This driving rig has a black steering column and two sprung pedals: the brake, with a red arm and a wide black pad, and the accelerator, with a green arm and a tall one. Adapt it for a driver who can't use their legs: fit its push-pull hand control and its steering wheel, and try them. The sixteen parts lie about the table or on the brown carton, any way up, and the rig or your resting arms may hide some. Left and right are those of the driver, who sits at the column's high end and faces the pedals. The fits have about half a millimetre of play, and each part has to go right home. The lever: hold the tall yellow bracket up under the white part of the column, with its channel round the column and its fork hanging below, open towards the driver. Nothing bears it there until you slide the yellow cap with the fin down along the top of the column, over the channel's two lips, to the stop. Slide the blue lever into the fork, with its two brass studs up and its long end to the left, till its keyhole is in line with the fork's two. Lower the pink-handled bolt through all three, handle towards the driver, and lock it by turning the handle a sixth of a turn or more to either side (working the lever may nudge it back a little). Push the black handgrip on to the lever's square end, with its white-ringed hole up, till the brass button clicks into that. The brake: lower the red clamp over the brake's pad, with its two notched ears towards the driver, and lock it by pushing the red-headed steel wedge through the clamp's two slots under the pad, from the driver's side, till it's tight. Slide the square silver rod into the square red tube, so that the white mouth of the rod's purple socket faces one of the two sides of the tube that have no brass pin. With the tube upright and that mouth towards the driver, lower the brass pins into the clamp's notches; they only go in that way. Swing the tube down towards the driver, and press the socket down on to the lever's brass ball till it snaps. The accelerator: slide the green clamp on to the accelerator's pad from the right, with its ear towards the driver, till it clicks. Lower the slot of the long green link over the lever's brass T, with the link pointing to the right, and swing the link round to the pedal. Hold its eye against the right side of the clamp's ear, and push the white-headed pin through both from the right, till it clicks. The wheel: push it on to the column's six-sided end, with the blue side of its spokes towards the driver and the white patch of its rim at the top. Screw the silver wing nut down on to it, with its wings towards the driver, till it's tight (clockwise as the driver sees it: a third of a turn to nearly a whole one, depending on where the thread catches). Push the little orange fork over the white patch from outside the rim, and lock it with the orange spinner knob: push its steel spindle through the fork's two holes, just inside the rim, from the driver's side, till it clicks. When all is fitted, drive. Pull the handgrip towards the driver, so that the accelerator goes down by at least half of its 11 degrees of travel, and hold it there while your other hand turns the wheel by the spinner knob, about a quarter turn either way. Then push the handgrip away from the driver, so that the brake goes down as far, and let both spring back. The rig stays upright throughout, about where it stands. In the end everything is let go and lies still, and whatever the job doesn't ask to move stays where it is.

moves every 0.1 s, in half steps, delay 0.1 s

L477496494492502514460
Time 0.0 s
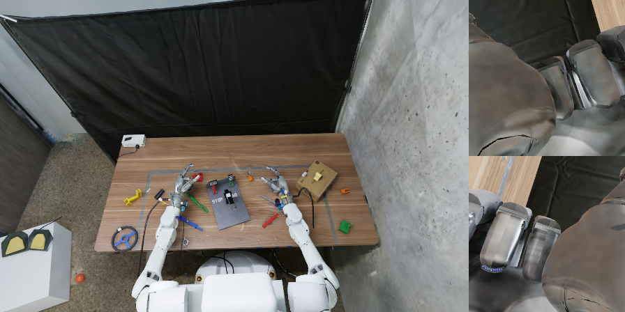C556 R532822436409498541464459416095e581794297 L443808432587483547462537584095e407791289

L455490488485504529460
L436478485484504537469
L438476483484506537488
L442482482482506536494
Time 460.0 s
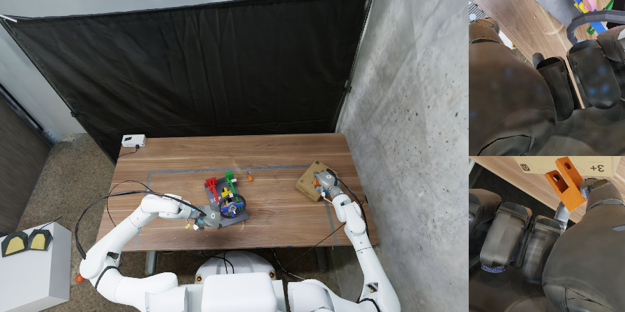C556 R594804414500594534491534406019e616764275 L465792353481596521596513523050e377748302

R454474492501502516490e499502492
R454478492499500516490
R443474490498502521490
R433468488498502525490
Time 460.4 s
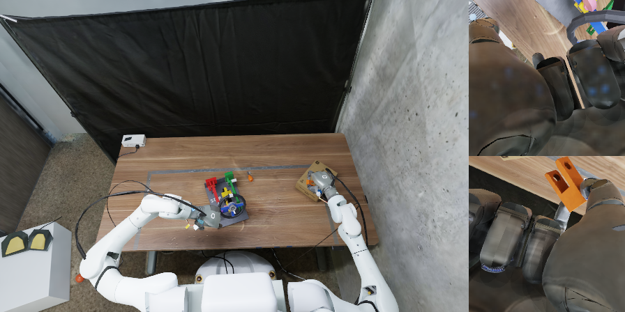C556 R584799412488593533485531406019e615766273 L465792353481596521596513523050e377748302

R452476493499500516490
R452478493499500516490
R442472492498502523490
R429468489497500527490
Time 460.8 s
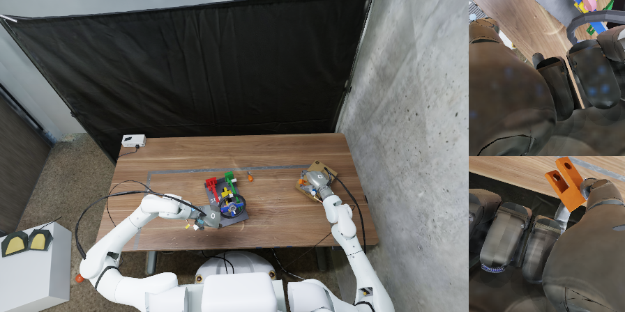C556 R574795410475591532480527406019e614769273 L465792353481596521596513523050e377748302

R452476493497500517490e497506507
R452476493495498515490e500500512
R442472492491496520490
R429466491492496524490
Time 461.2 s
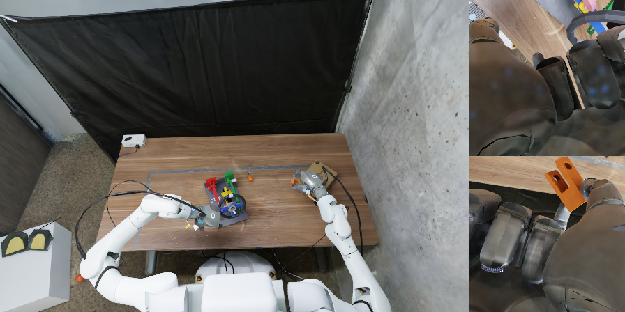C556 R563790408462588528477520405019e612771274 L465792353481596521596513523050e377748302

R457474496497498515490
R454476494495496515490
R446474492489496520490
R431466488490496524490
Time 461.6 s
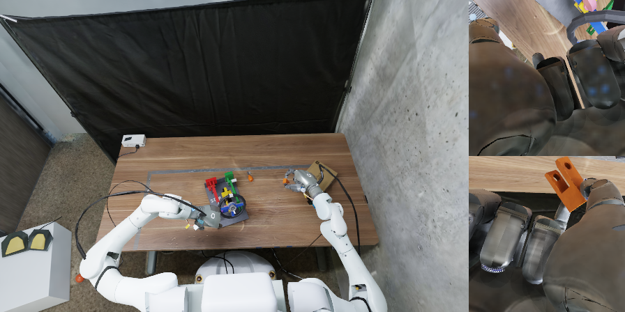C556 R552786406450584522477511403019e611774277 L465792353481596521596513523050e377748302

R457474496495498515490
R454478494492496514490e498498525
R442478492487494519490e498498533
R431474490487492519490
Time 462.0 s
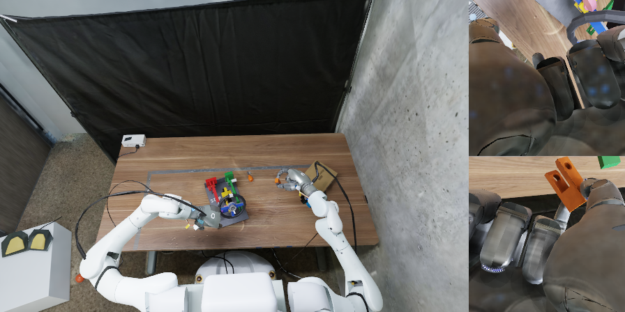C556 R542782404439578514478501402019e609775282 L465792353481596521596513523050e377748302

R431474490487490519490
R429474489486488521490
R435476492485488519490
R436478493485490519490
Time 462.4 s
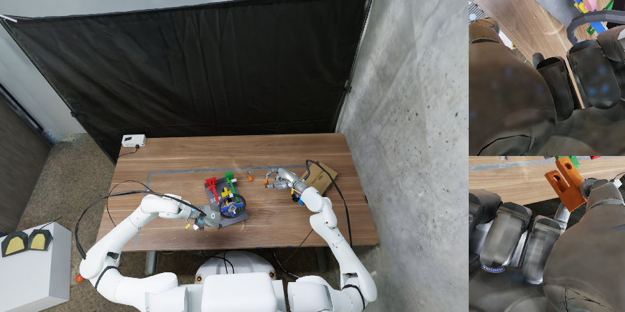C556 R528778401428570501486488402019e607777290 L465792353481596521596513523050e377748302

R432478494483488519490
R435480492485488517490e486500545
R438482493484488515490e487494549
R434484494482486513490
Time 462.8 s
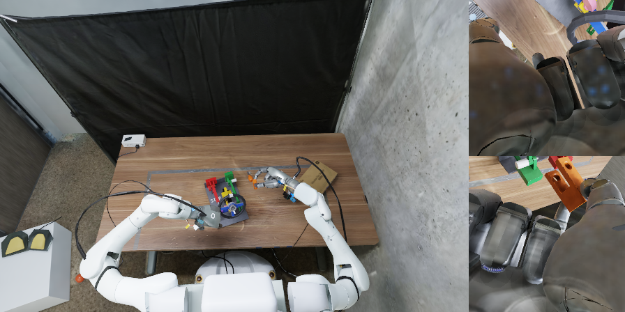C556 R515774399421560487497475403019e603778299 L465792353481596521596513523050e377748302

R440486495484486513490
R438486495484484513490
R440488493482484511490
R442488492484484511490
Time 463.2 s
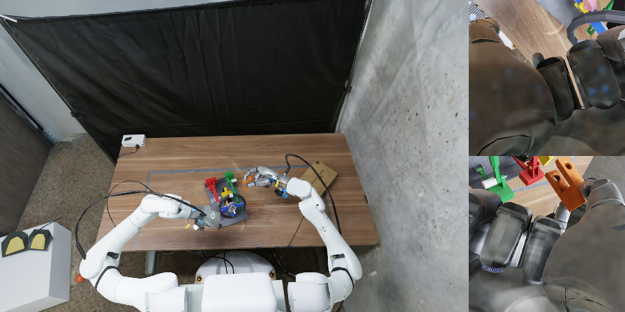C556 R503773397418550472509463408019e599778307 L465792353481596521596513523050e377748302

R465490498491490506490
R473494499493492505490
R473494499493492505490
R471496497491492506490
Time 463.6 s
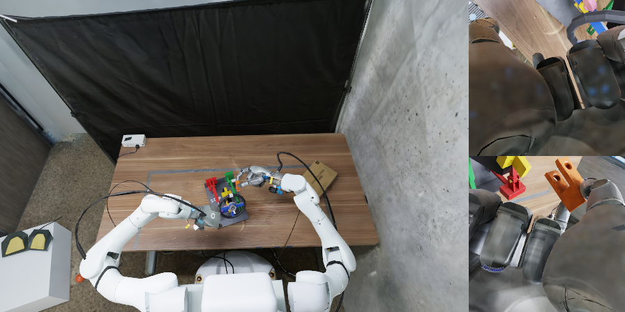C556 R496771396418543462518457412019e595777314 L465792353481596521596513523050e377748302

R475494498493494505490
R479496498494496503490e497492515
R481496497494496503490e498492513
R486498501496496503490
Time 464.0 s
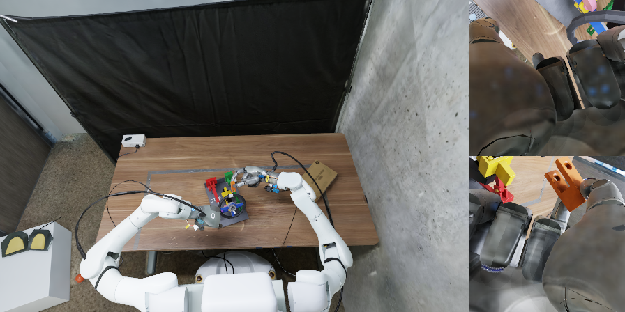C556 R491770395419538456523453415019e593777317 L465792353481596521596513523050e377748302

R486498503496496503490
R484496499496496503490
R490496500
R496498499
